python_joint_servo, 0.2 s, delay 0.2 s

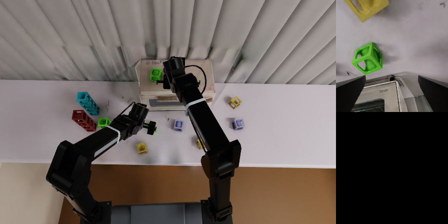R joints 20 117 112 -48 14 20, 513 -98 264, 61 -4 -79, 6 100 0, 45. L joints -30 107 64 -23 -12 -10, 379 83 98, 40 -2 -92, 24 97 8, 84. Camera 56 -47 960, 41 -1 -91, -1 -100 0
right.servo_j([0.349, 2.042, 1.956, -0.843, 0.242, 0.344])
right.gripper.move(0.045)
left.servo_j([-0.526, 1.875, 1.121, -0.402, -0.201, -0.175])
left.gripper.move(0.084)

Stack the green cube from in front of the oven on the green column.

right.gripper.move(0.024)
left.servo_j([-0.587, 1.928, 1.155, -0.363, -0.313, -0.455])
